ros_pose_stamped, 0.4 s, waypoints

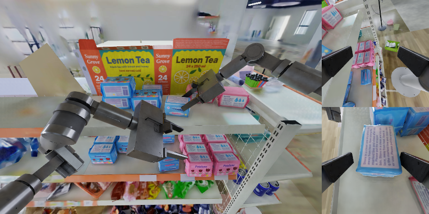R 582 -114 416, 12 68 -72, 99 -17 0, 94. L 356 -66 393, 13 -80 -58, -97 1 -23, 93. Base. Head 0 33. Camera 55 0 733, 84 0 -55, 0 -100 0
right_pose: {position: {x: 0.5818, y: -0.1135, z: 0.4157}, orientation: {x: -0.710, y: -0.596, z: -0.286, w: 0.242}}
right_gripper: {position: 0.0935}
left_pose: {position: {x: 0.3561, y: -0.0657, z: 0.3933}, orientation: {x: 0.587, y: -0.668, z: 0.388, w: 0.242}}
left_gripper: {position: 0.0930}
base: {forward: 0.0000, left: 0.0000, turn_left: 0.000}
head: {pan: 0.000, tilt: 0.576}

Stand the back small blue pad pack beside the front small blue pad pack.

right_pose: {position: {x: 0.5817, y: -0.1027, z: 0.4070}, orientation: {x: -0.709, y: -0.599, z: -0.282, w: 0.243}}
right_gripper: {position: 0.0649}
left_pose: {position: {x: 0.4032, y: -0.0619, z: 0.4262}, orientation: {x: 0.485, y: -0.705, z: 0.499, w: 0.134}}
left_gripper: {position: 0.0932}
base: {forward: 0.0000, left: 0.0000, turn_left: 0.001}
